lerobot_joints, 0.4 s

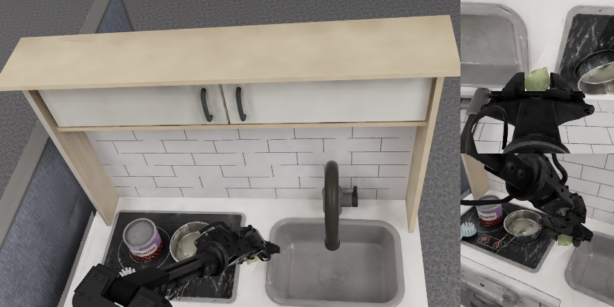R joints -22 -1 46 40 23 -57, 278 -81 63, 47 0 -88, -5 100 -2, 34. Camera -187 -239 902, 62 21 -75, 14 -98 -16
{"j1.pos": -22.3, "j2.pos": -1.0, "j3.pos": 45.7, "j4.pos": 39.6, "j5.pos": 22.6, "j6.pos": -56.9, "grip.pos": 65}

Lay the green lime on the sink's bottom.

{"j1.pos": -43.4, "j2.pos": 15.6, "j3.pos": 39.0, "j4.pos": 58.8, "j5.pos": 25.6, "j6.pos": -93.6, "grip.pos": 0}
